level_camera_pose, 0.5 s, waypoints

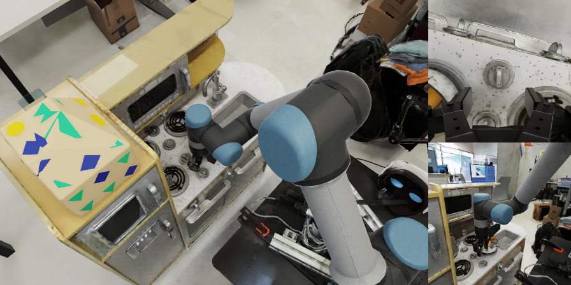R -47 1055 540, 0 100 0, -50 0 -87, 55. Camera 1226, 0 86 51, 100 0 0
R488764385500600500450500413055

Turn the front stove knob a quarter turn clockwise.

done
